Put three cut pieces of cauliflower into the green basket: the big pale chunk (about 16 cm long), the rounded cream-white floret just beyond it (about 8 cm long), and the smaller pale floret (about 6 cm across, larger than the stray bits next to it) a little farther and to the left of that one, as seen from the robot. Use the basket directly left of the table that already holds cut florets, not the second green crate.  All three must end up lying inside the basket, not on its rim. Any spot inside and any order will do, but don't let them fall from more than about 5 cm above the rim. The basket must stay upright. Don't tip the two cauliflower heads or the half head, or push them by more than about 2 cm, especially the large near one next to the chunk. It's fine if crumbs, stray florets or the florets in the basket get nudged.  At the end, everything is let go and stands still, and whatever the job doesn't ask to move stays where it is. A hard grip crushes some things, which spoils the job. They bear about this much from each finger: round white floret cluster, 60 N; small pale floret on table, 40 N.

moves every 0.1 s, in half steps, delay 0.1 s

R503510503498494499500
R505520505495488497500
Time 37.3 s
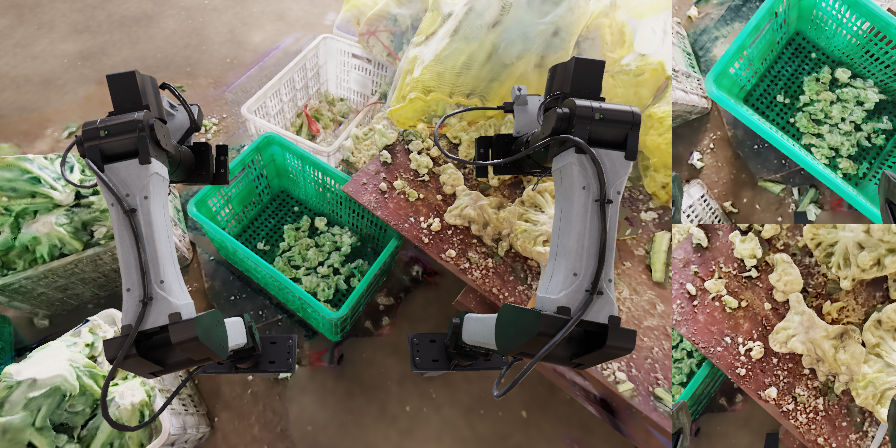C563 R575639351501588548600499500098 L436639347498588548600500504098

R516546513488472495500
R522568521483458492500
R526590530479442489500
R525598535477430489500
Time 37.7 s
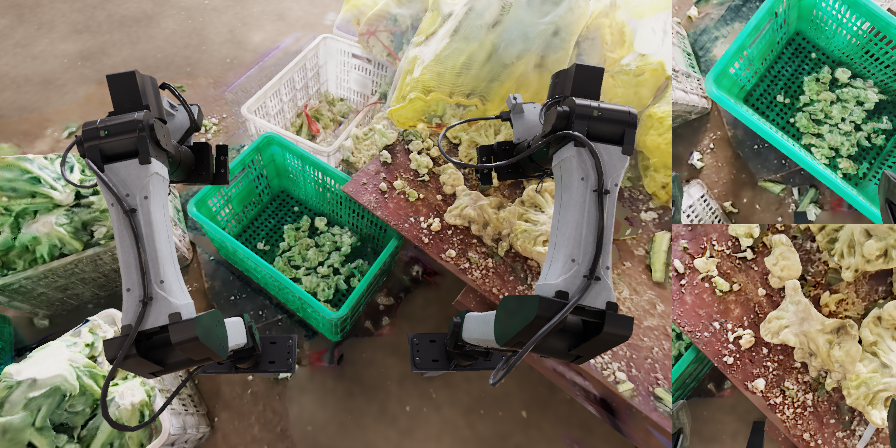C563 R578646351499591540599496511098 L436639347498588548600500504098

R525598535478422487500
R527598534479420489500
R527600532479418489500
R528602530477418489500
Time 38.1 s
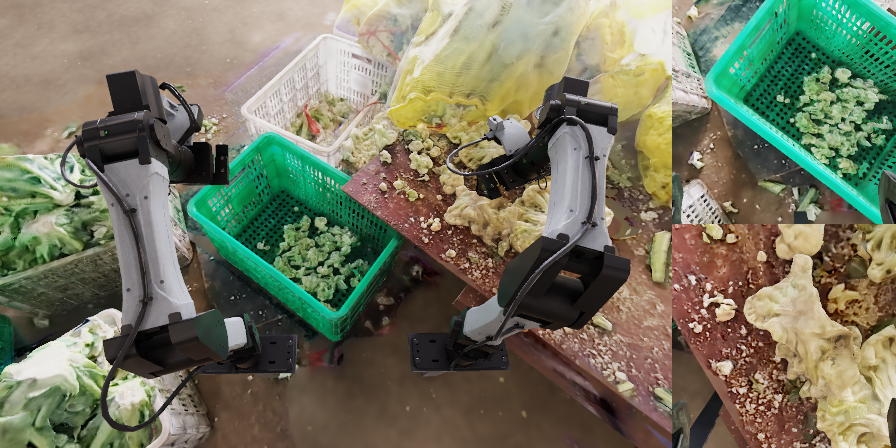C563 R584663356493597524590496544098 L436639347498588548600500504098

R527598526479422489500
R530592521478426487500
R526568512483442490500
R520548507487456491500
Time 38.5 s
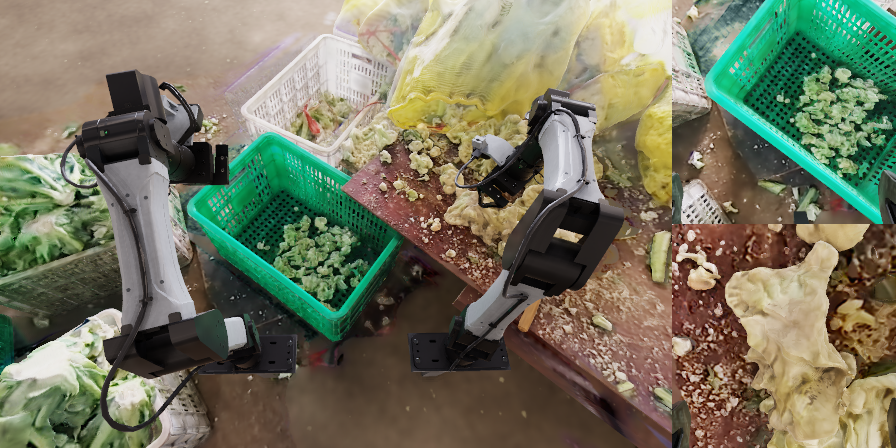C563 R588678361491599509568499573098 L436639347498588548600500504098

R513522501493472496500
R508506498495484497500
R503502497496492499500
hold
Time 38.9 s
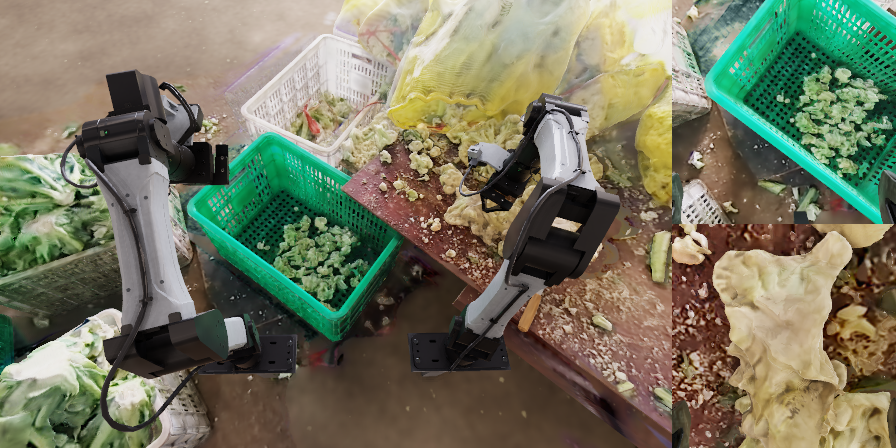C563 R590683362493600505558500582098 L436639347498588548600500504098

hold
hold
R499500496
R499500494
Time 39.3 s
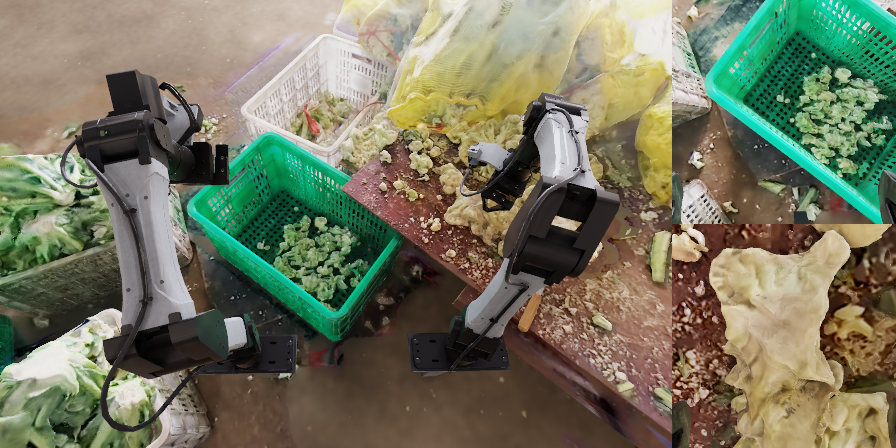C563 R591683363494600505557499582098 L436639347498588548600500504098

R498500492
R499500494
R499500496
hold
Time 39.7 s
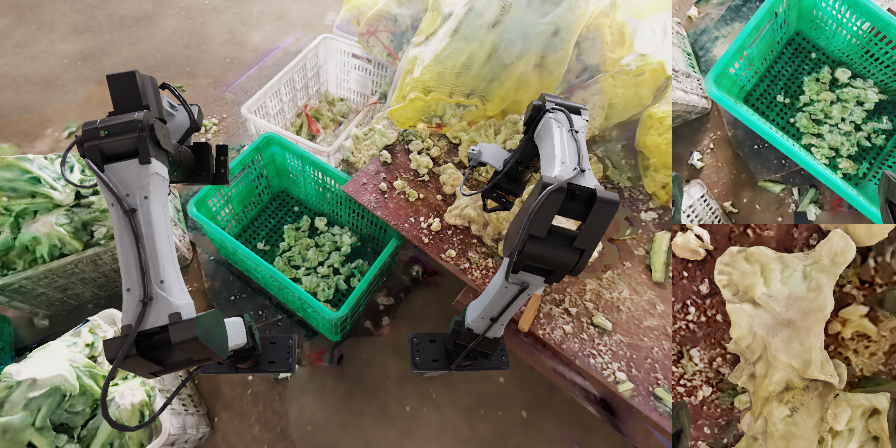C563 R590683362493600504556501583098 L436639347498588548600500504098

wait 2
R502510500
R502518500500498502500
R502546500
R500572500499496502500
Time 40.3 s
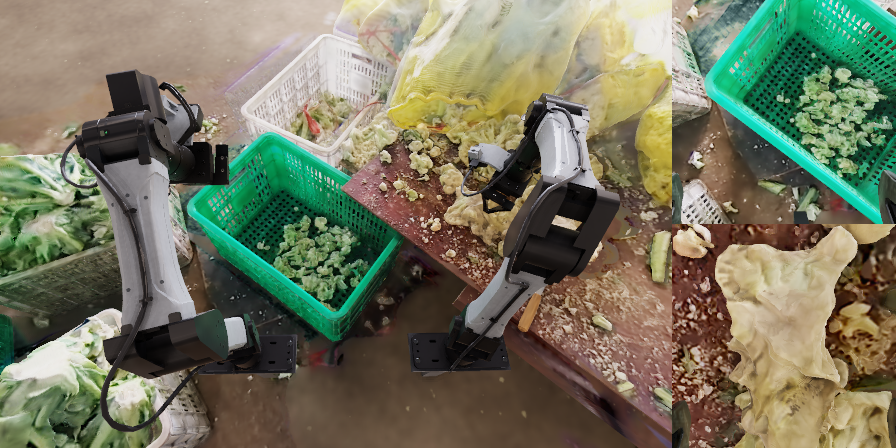C563 R591683361493600503556501583098 L436639347498588548600500504098

R494594501
R492600510
R494588516
R495574520508498500500
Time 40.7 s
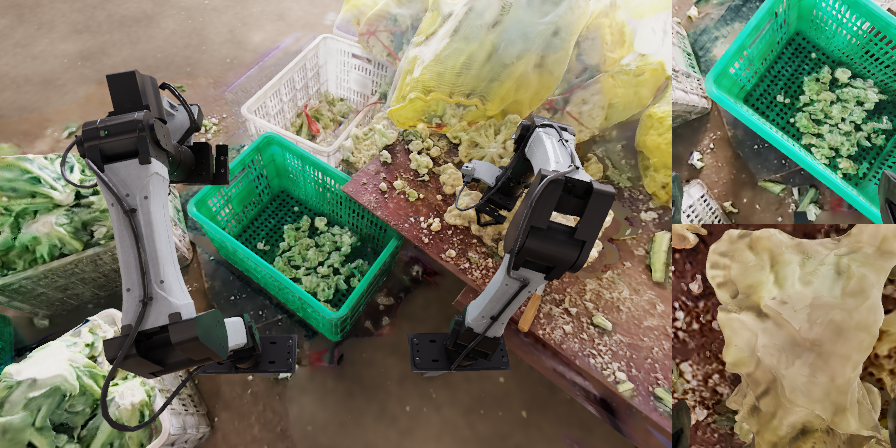C563 R590697359491600499556506583098 L436639347498588548600500504098

R495554522510500499500
R494542518508500500500
R493528512506500500500
R492518508
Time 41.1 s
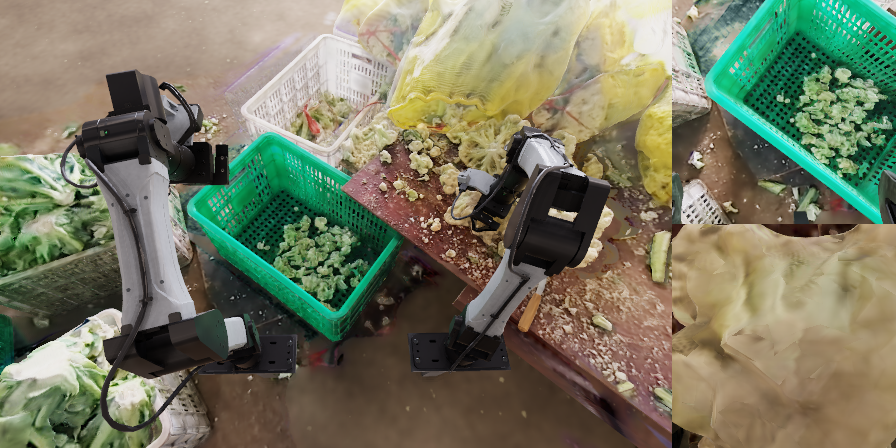C563 R591704360492600500556504583098 L436639347498588548600500504098

R492514508504500501491
R492512508504500501491
R492512508504500501482
R491510506504500501482
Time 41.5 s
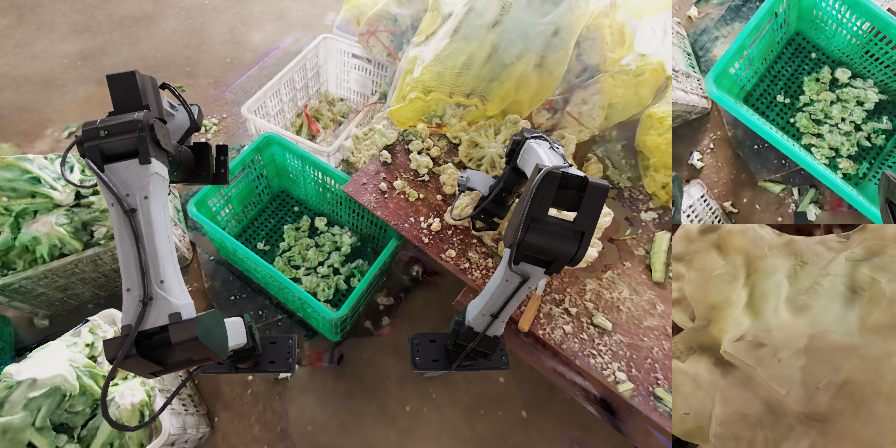C563 R591705360492600500556504583091 L436639347498588548600500504098

R492510508504500501482
R492508508504500501491
R492508508504500501491
R494510508504500501491
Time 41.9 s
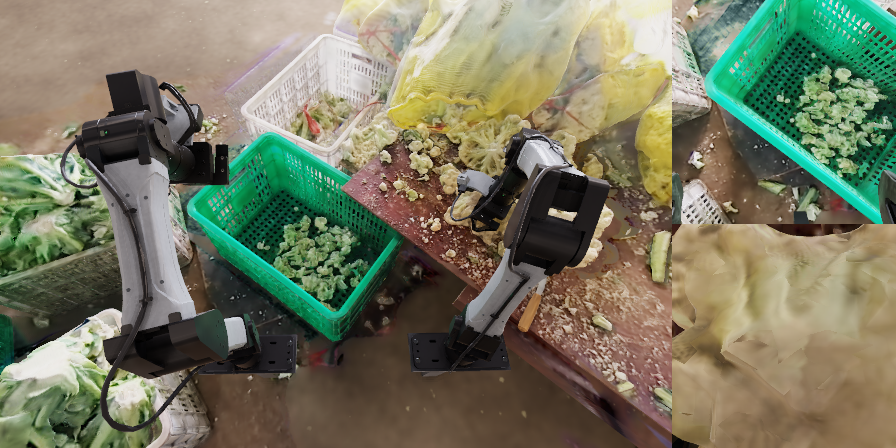C563 R591705360492600500556504583090 L436639347498588548600500504098

R492510508
R492510508
R492508508
R492508508
R492510508
R492508508
R492508508
R491498506
R491488506
R483460506
R477430506
R446412508
R419398504507502502490
R380414498507504502490
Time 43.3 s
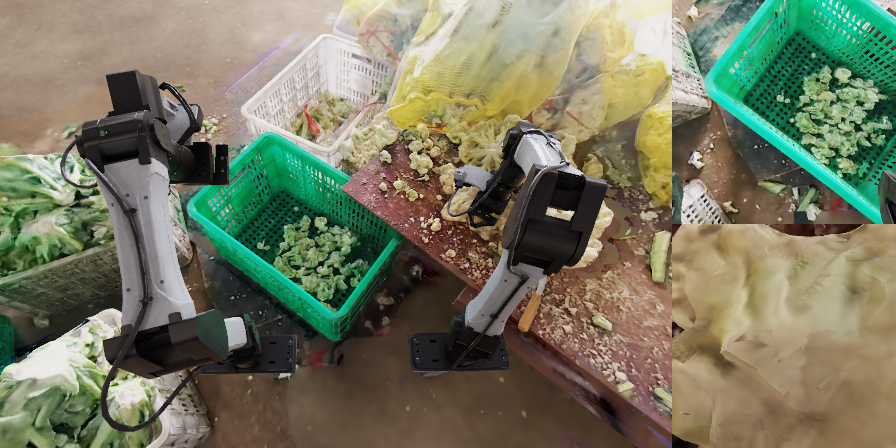C563 R587701362492600501554504584090 L436639347498588548600500504098

R353434492505506505490
R337458492506510507490
R335474491506514509490
R337482492506518509490
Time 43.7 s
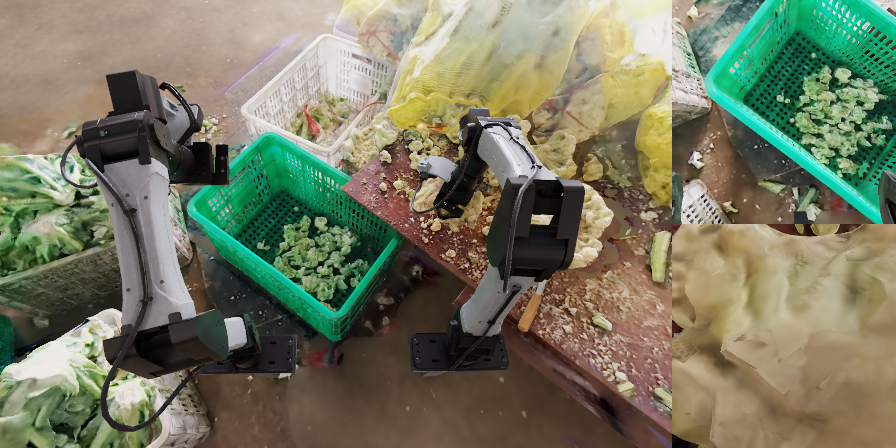C563 R563695363492600502551502586090 L436639347498588548600500504098

R339480502511520510490
R337478509513520511490
R336480511513520511490
R335482517511520512490
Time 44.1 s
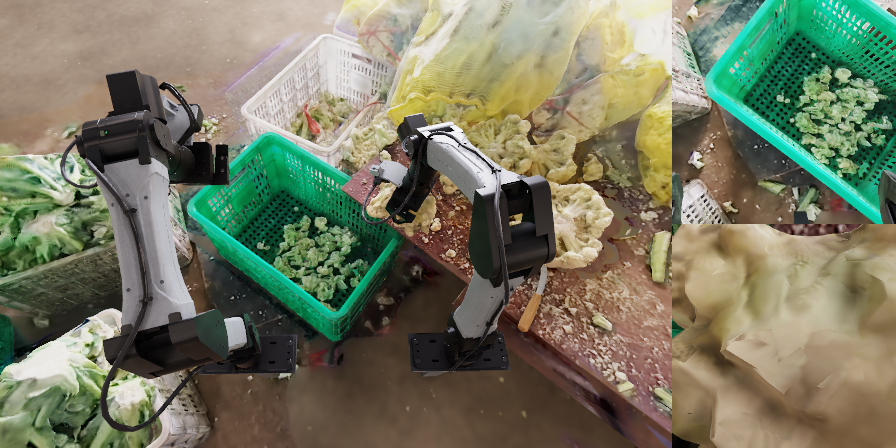C563 R537695360491600503551502586090 L436639347498588548600500504098

R333484524511520512490
R336492528513518511490
R336498528513518509490
R343516530513518509490
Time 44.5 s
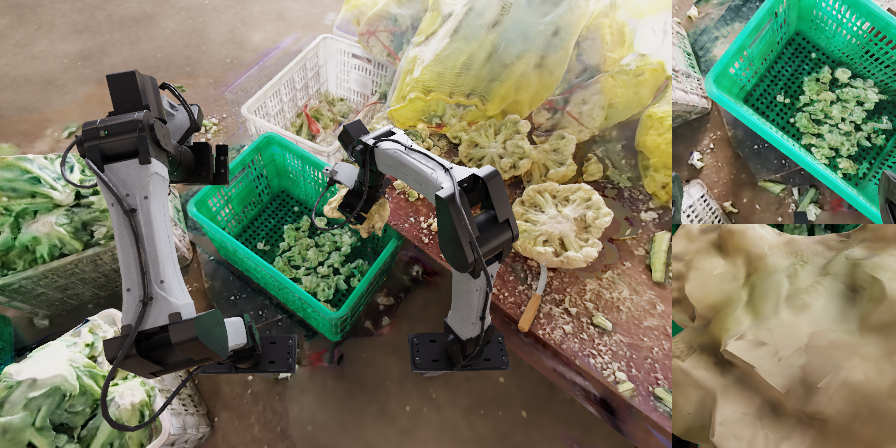C563 R510698361489599505553502585090 L436639347498588548600500504098

R347532533515518509490
R363558539513516509490
R375574542513514509490
R393594550513512509490
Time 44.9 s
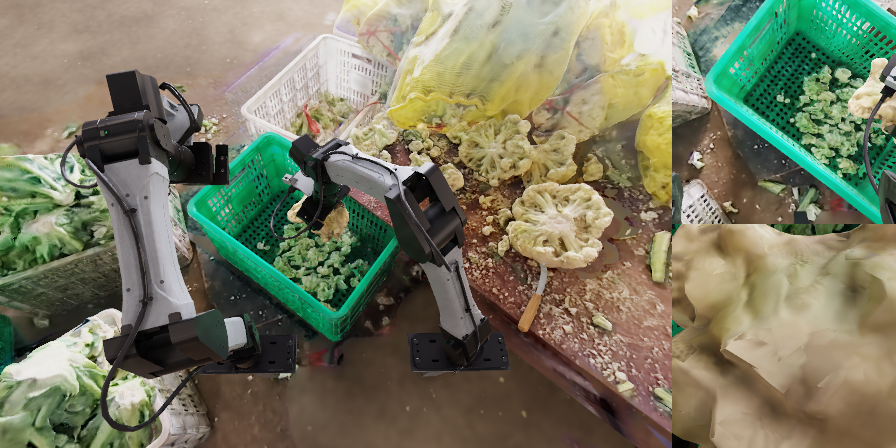C563 R487709362488599506556501583090 L436639347498588548600500504098

R406604553513510509490
R424612557513508509490
R432616559515508511490
R441614559515506511490
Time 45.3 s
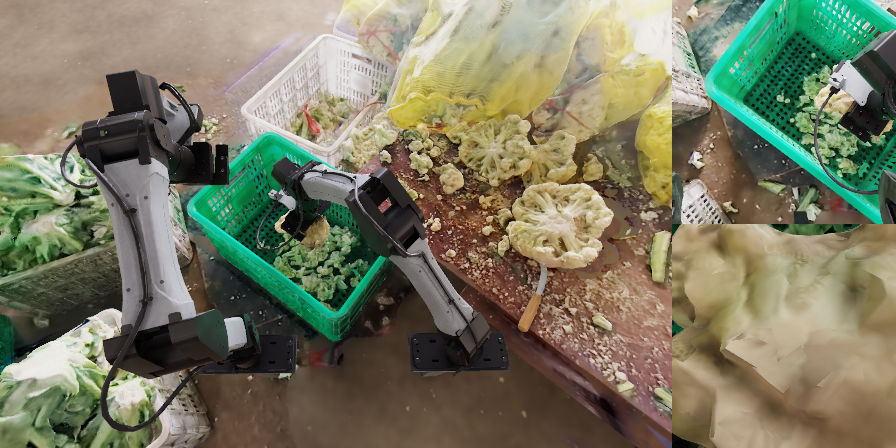C563 R476733366490599505558502582090 L436639347498588548600500504098

R443610558515504511490
R444588556515504511490
R447568553515502511490
R456534544513502511490
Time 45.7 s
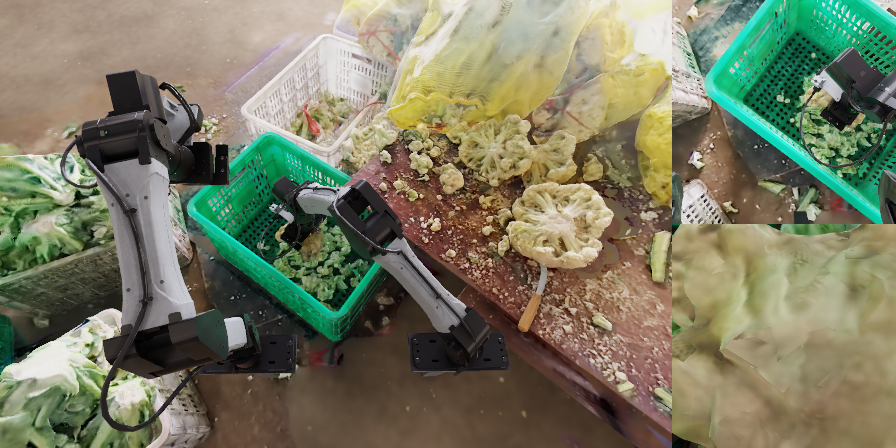C563 R472757370490599506559501581090 L436639347498588548600500504098

R460510539513502511490
R467486531513502509514
R470476528513502509509
R474472527510502508506
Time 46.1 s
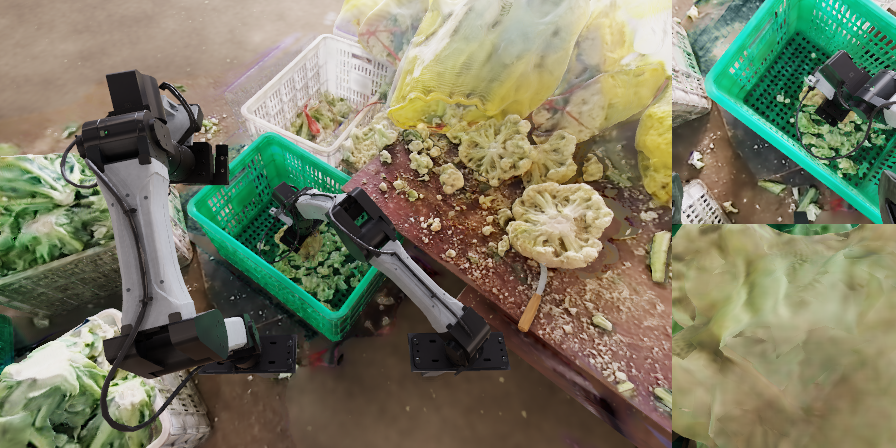C563 R469763373488599508559501581094 L436639347498588548600500504098

R480478520510502506500
R484480517507502504500
R488484511505502503500
R488484509
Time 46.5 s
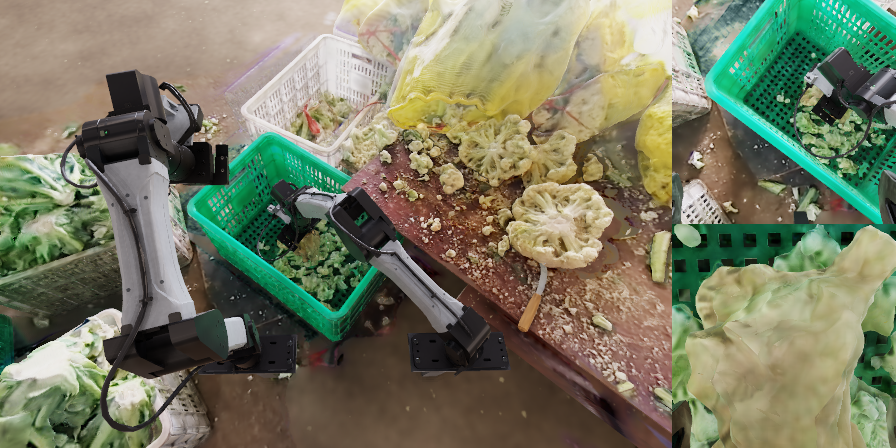C563 R468762374486599510559500581097 L436639347498588548600500504098

R490486509
R493490506
R498494500
hold
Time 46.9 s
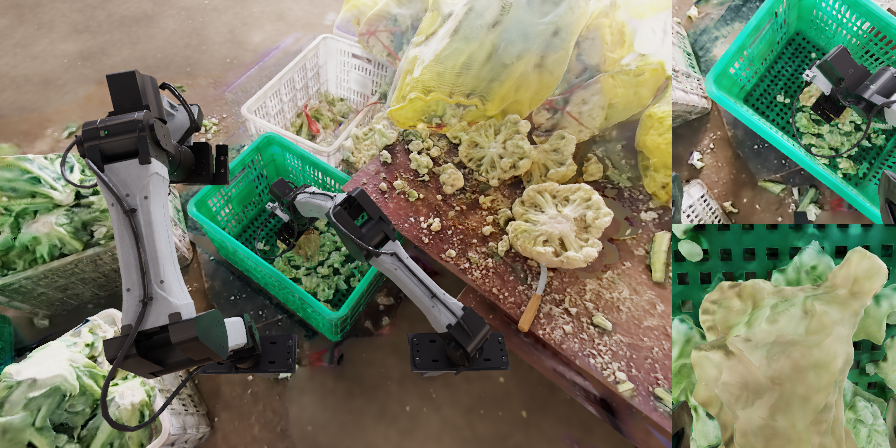C563 R466761376485598512560499580097 L436639347498588548600500504098

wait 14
R502486500
R503476497
R510446491
R515420486
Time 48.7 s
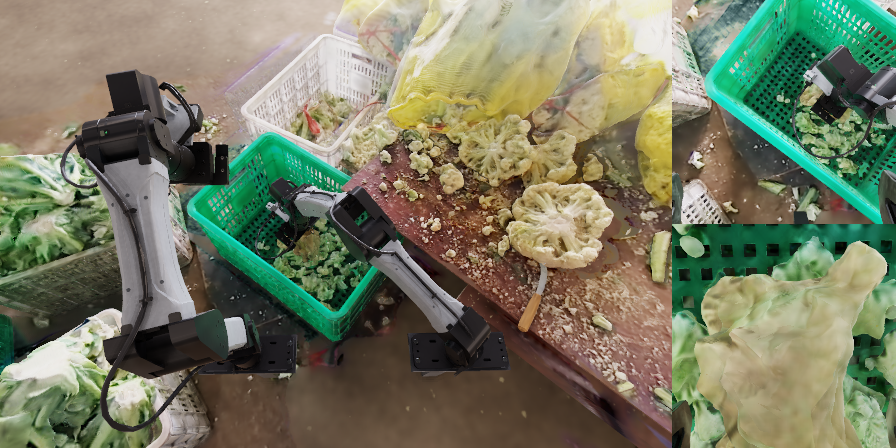C563 R467759375486598511560499580097 L436639347498588548600500504098

R520382480
R523356478
R528342474
R535342468
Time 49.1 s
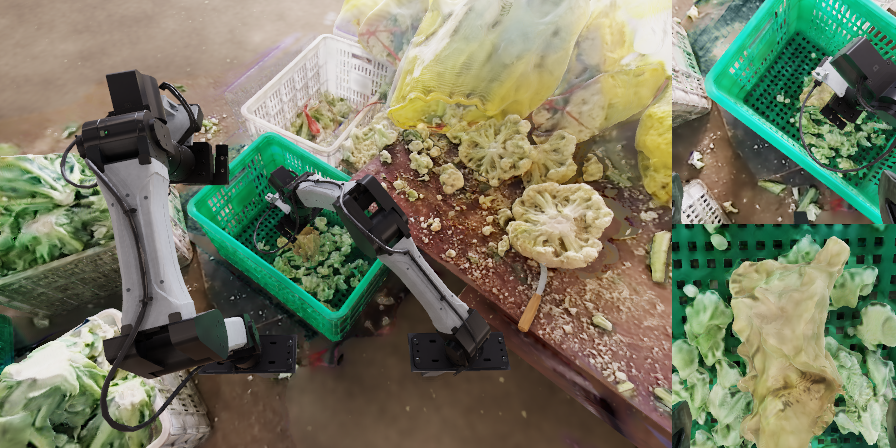C563 R470739372485598512560499580097 L436639347498588548600500504098

R553352466497500497491
R571364463494500493491
R600382472492502494485
R621394479492506494490
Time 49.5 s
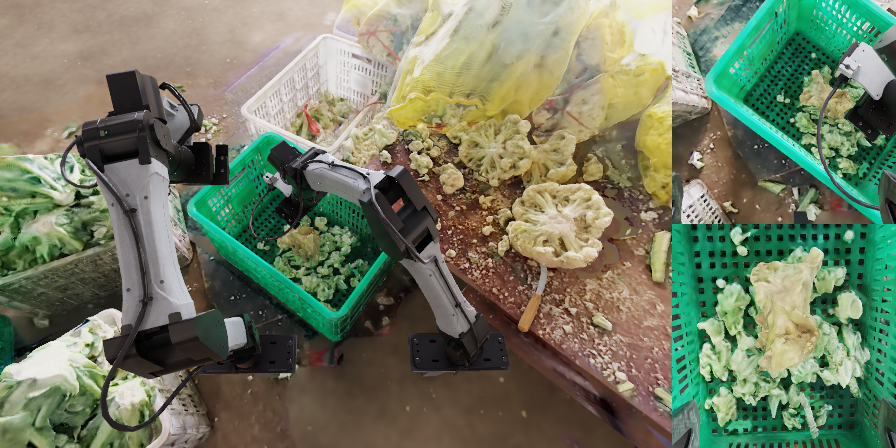C563 R475711368482597515560499580087 L436639347498588548600500504098

R652418498497516497495
R663434508500522500500
R669462515502524501500
R663478524505524505500
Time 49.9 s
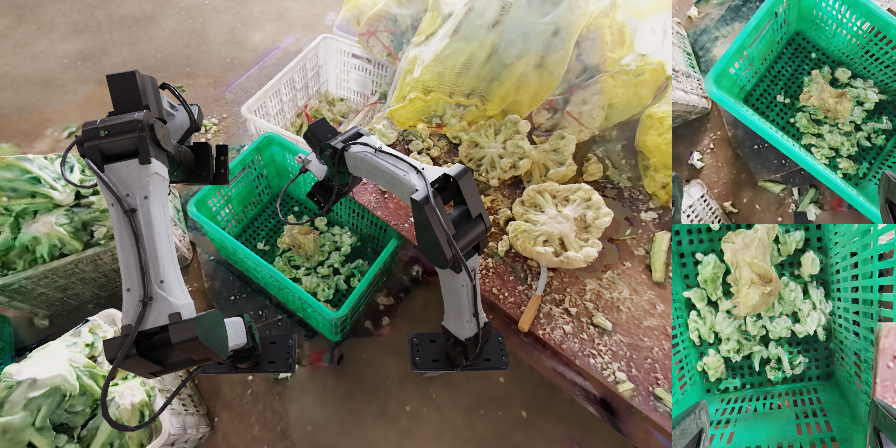C563 R498695367484597518568498573079 L436639347498588548600500504098

R661492533506524507500
R656498538508524508500
R652498544511524512500
R651496542513522511500
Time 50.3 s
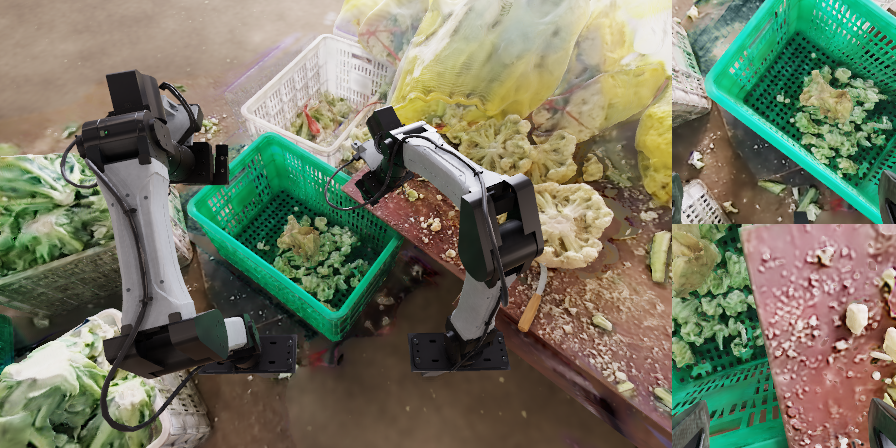C563 R527691371487597523581497559079 L436639347498588548600500504098

R649494542515520511500
R650494544515520511500
R647496543515518511500
R645496541513518511500
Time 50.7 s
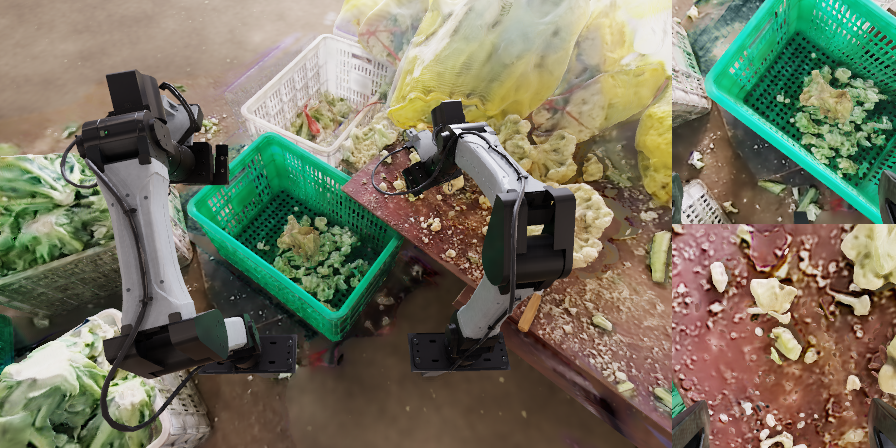C563 R554689376488594531590498543079 L436639347498588548600500504098

R623504537511512510500
R601508538511508510500
R558518543508500508500
R529530540506494507500
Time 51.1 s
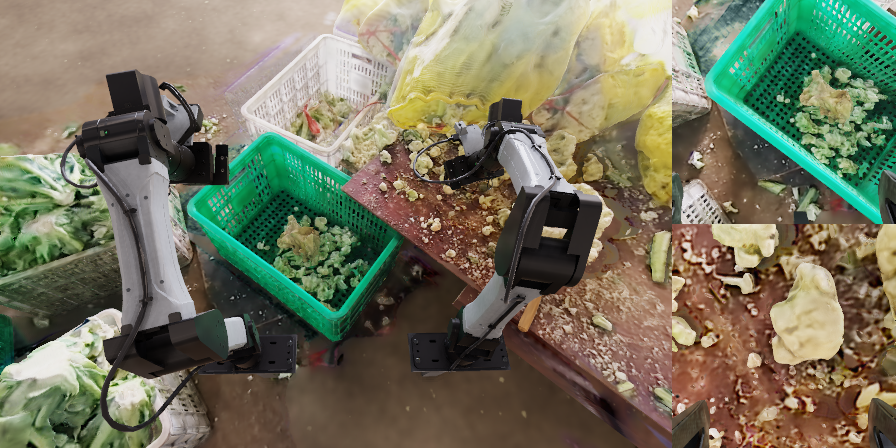C563 R576688379490593537595499530079 L436639347498588548600500504098

R508530531503492505500
R502522524503492503500
R501514520505494503500
R501512520503494503500
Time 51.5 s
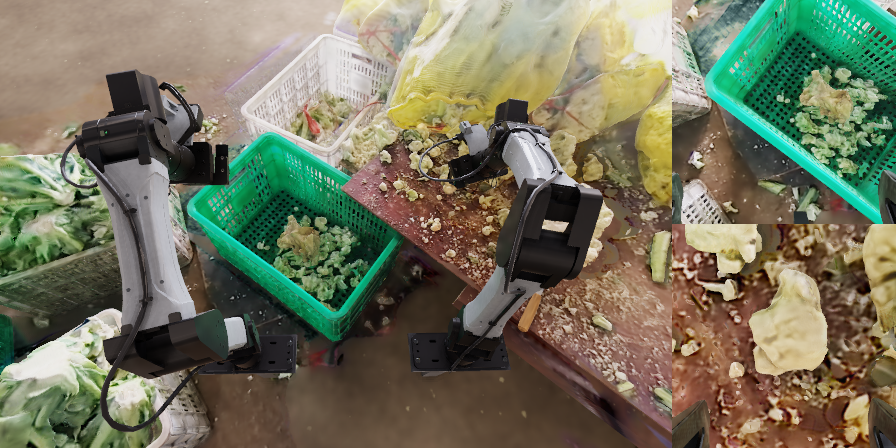C563 R577690381488592537595500531079 L436639347498588548600500504098

R501514518503496503500
R500514516
R502512514
R501506510
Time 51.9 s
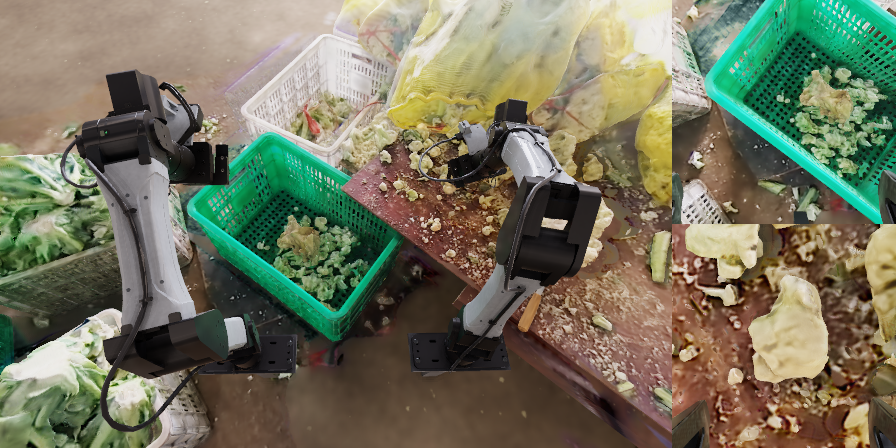C563 R577692383487592537595500533079 L436639347498588548600500504098

R502500508
R503498503
hold
hold
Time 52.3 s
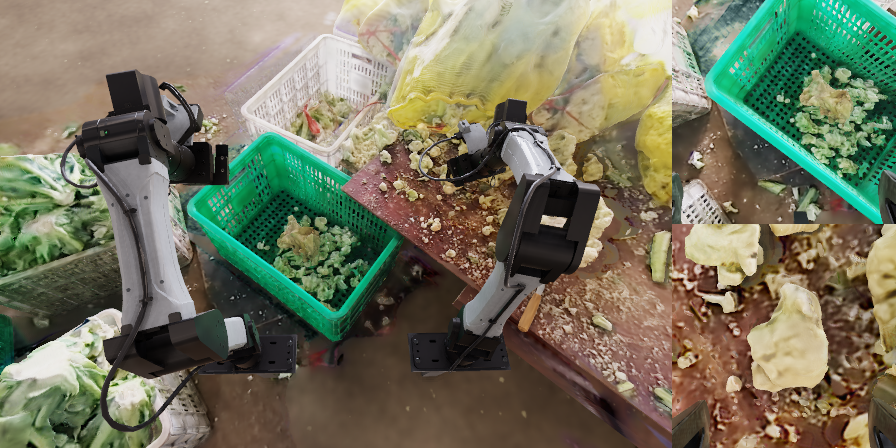C563 R577692384486591538594500534079 L436639347498588548600500504098

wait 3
R500510502
R499516504
R500538515
R497556521496500501500
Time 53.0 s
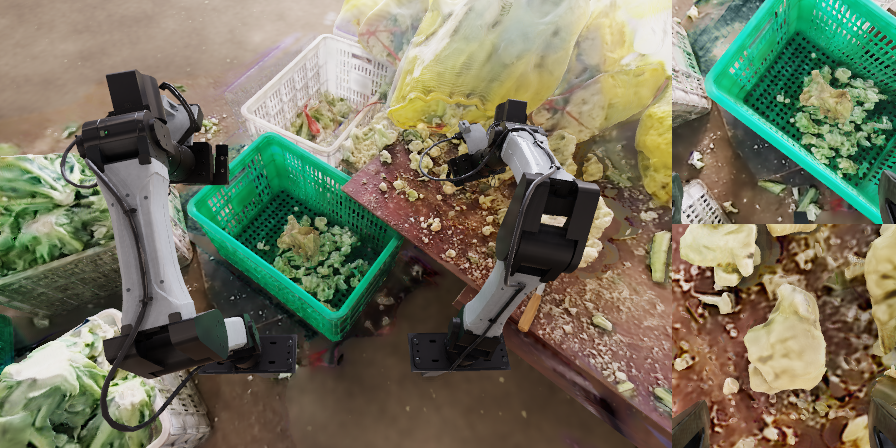C563 R577693385486591539594500533079 L436639347498588548600500504098

R492574527
R487582530
R487568528
R483556523
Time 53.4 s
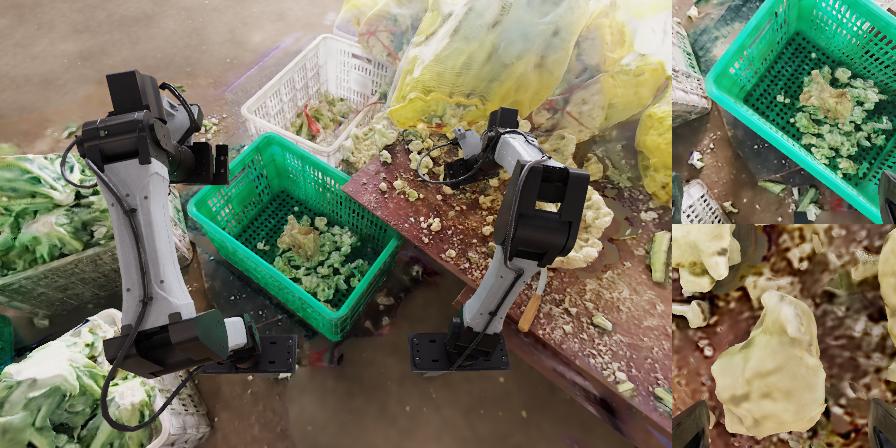C563 R578704389485592537594502534079 L436639347498588548600500504098

R483542515
R488536509
R490528502498504499495
R491522496498504499495
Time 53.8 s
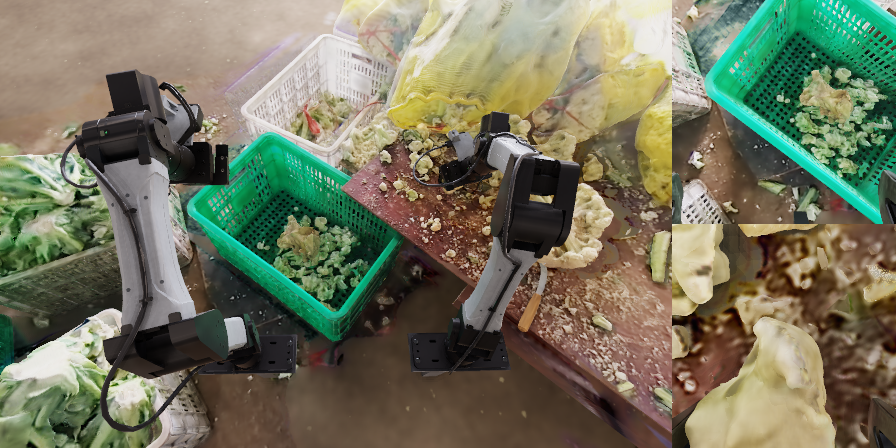C563 R577709393485591538594501534078 L436639347498588548600500504098

R490516492496502499493
R494514491496502499493
R493514489496502499493
R493514489496502499493
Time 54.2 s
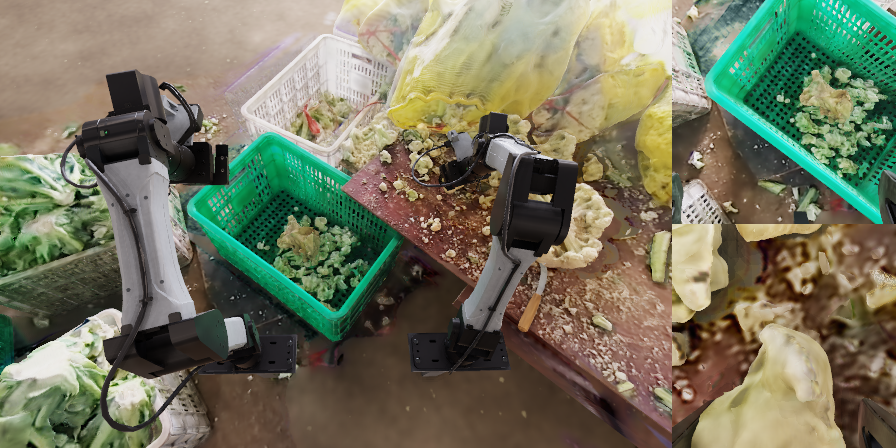C563 R576709393485591539594501534068 L436639347498588548600500504098

R496514491496502499493
R498510492496502499493
R501504496498502499493
R501504498500502498493
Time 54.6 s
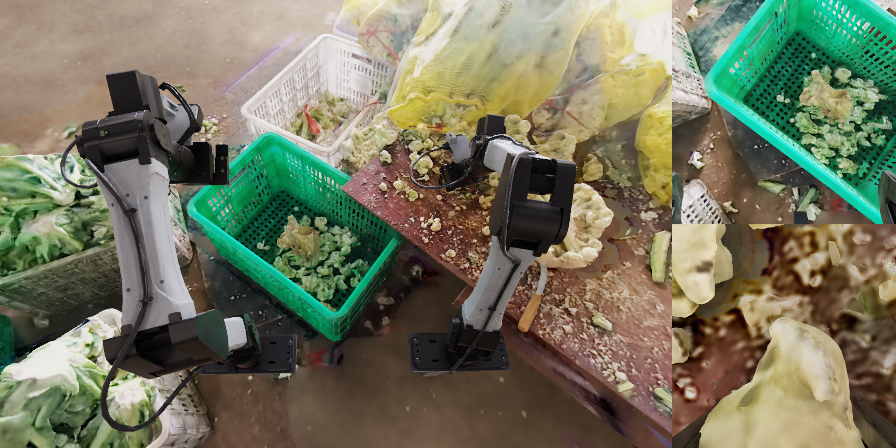C563 R576711392486592538594501533058 L436639347498588548600500504098

R501502498500502498493
R501502498500500500493
R501502498498500500493
R501500498498500500493
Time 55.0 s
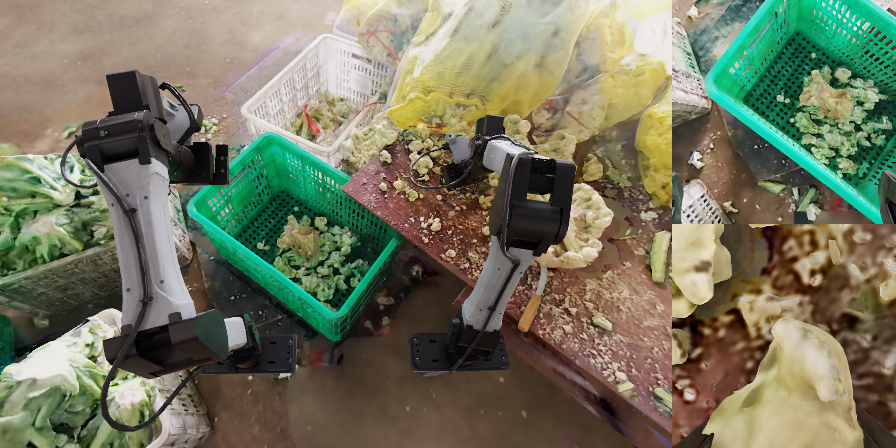C563 R576711392486592538594501533051 L436639347498588548600500504098

R501500498498500500495
R501500498498500500495
R501500498498500500506
hold
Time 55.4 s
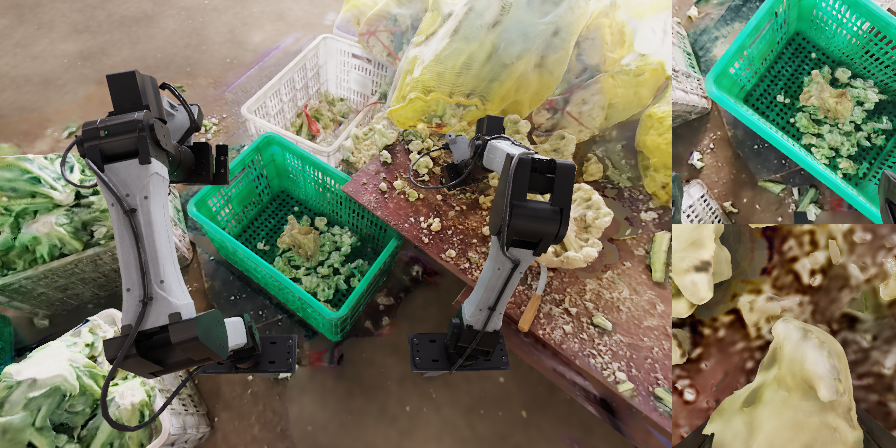C563 R576711392486592538594501533051 L436639347498588548600500504098

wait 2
R499490496
R500480494
R492450484
R485422475
R456404464501492498500
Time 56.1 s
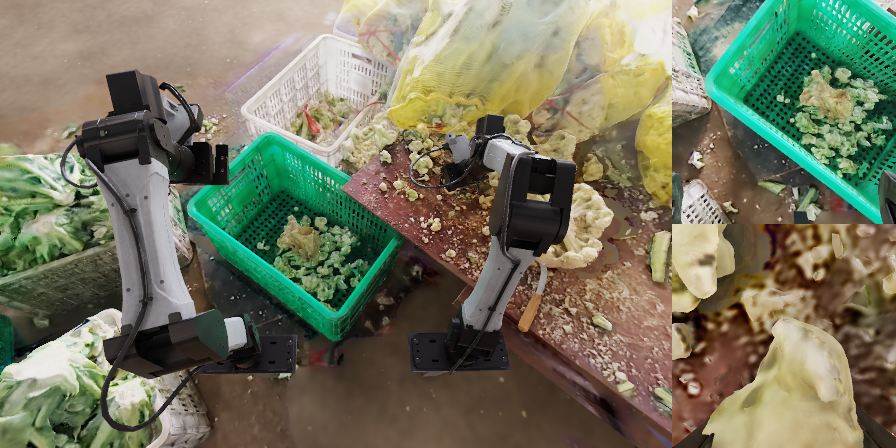C563 R575710390486593535594502533051 L436639347498588548600500504098

R428392463505486497500
R386412457505474495500
R359444447499468494500
R347476436492464492500
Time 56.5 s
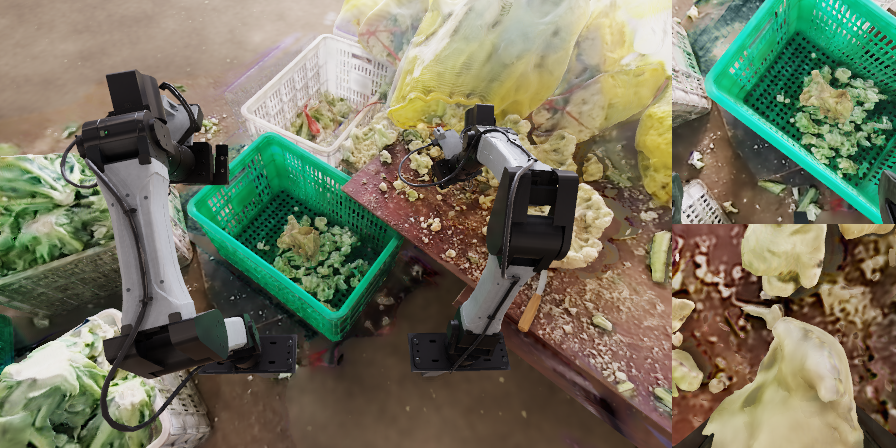C563 R563699384485593532591500542051 L436639347498588548600500504098

R347492434489464490500
R351492435491466490500
R352488439496468491500
R355498442496468493500
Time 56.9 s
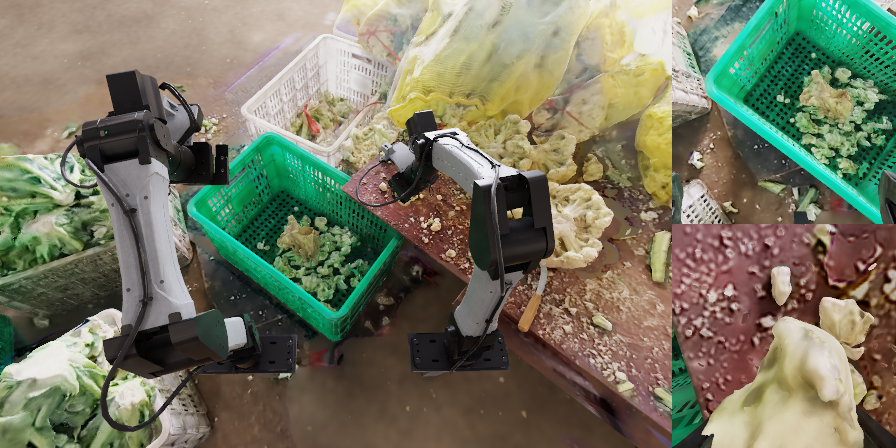C563 R537700373484597520578500562051 L436639347498588548600500504098

R355510448496468493500
R364542460495470495500
R371570465494472493500
R396602473497484497500
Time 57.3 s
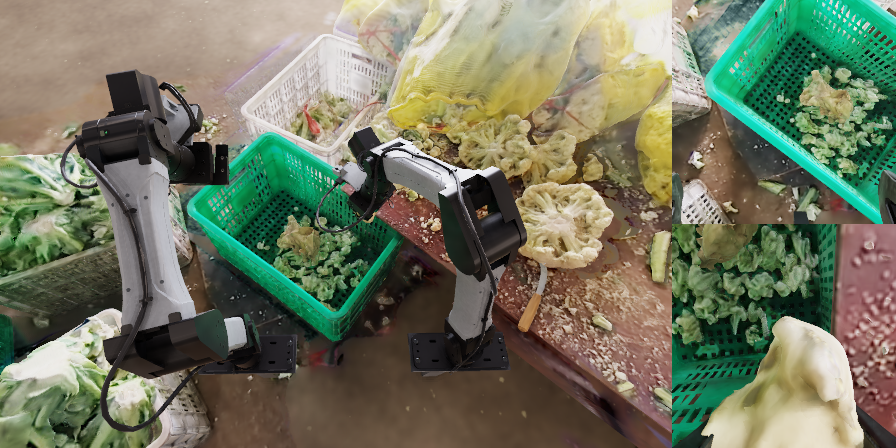C563 R513705362486598510564501577051 L436639347498588548600500504098

R410616486504494499500
R435632504509502502500
R455646509509506502500
R471652518507506504500
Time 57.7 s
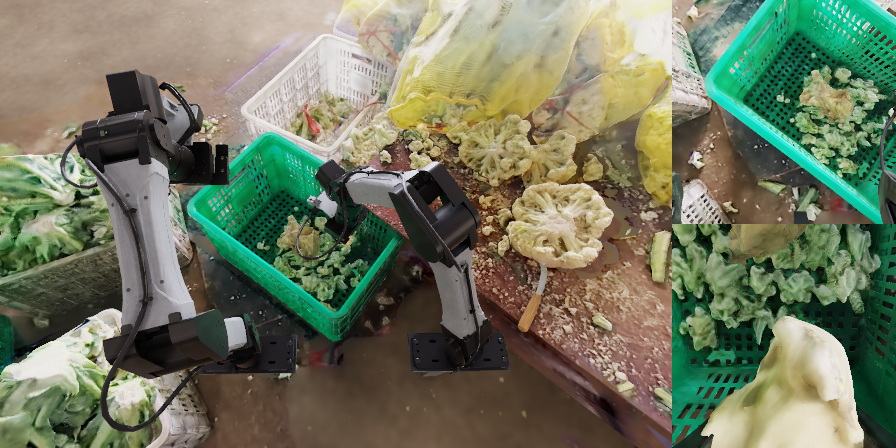C563 R502726356491600503558503581051 L436639347498588548600500504098

R477650522509504504500
R475624525512502507500
R475604525512502507500
R472564528513500509500
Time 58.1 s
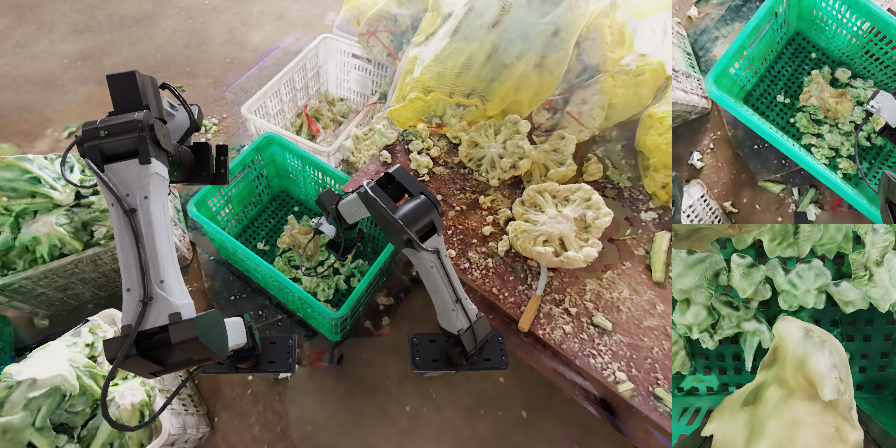C563 R503752354495600501560502580051 L436639347498588548600500504098

R470538528513500509500
R468510529513500511524
R470496526511498510524
R474492519508498508514
